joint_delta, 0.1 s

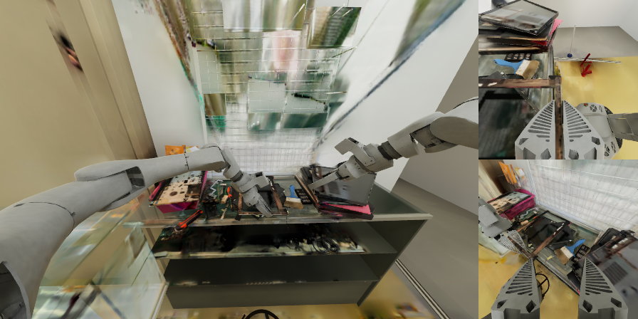R joints -32 -83 8 -114 62 -73 40, 553 -318 231, 50 40 -77, 61 -79 -1, 119. L joints -28 35 83 -97 -44 45 -46, 522 -101 82, -2 -58 -81, -100 3 0, 17. Base. Camera 52 26 572, 91 1 -41, 0 -100 -2

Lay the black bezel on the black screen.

R500500500500500500500499 L500491506525503485493483 B500500500
